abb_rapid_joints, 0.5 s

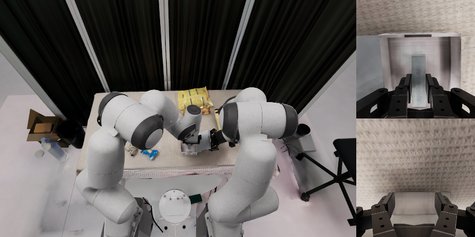R joints 13 18 -17 -145 71 129 -23, 394 -161 41, -3 67 -74, -100 -4 1, 52. L joints -32 21 -6 -136 4 156 92, 394 -68 43, -1 0 -100, -2 100 0, 18. Camera -170 -10 1108, 57 2 -82, 6 -100 2
T_ROB_R: MoveAbsJ [13.5,18.2,-16.9,-145.2,70.7,129.1,-22.7], vmax, fine, tool0;
T_ROB_R: g_MoveTo 52.3;
T_ROB_L: MoveAbsJ [-32.0,21.0,-6.3,-135.5,4.4,156.0,92.1], vmax, fine, tool0;
T_ROB_L: g_MoveTo 18.1;

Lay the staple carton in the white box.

T_ROB_L: MoveAbsJ [-32.5,23.0,-5.7,-135.0,5.2,157.6,91.6], vmax, fine, tool0;
T_ROB_L: g_MoveTo 0.0;
